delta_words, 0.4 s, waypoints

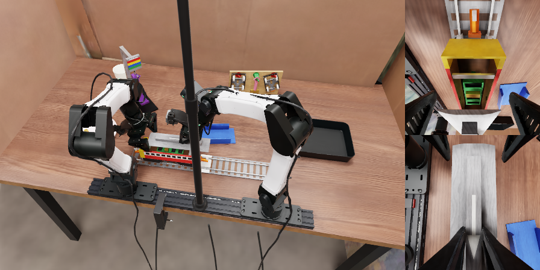R -68 777 659, -49 87 7, 14 0 99, 18. L -190 805 680, 33 94 -5, 15 0 99, 89. Camera 919, 0 75 66, 100 0 0

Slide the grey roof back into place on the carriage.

R left 24 down 6 away 7 tipaway 1 cw 1 tipleft 1 close 4 L right 0 tipaway 0 open 1
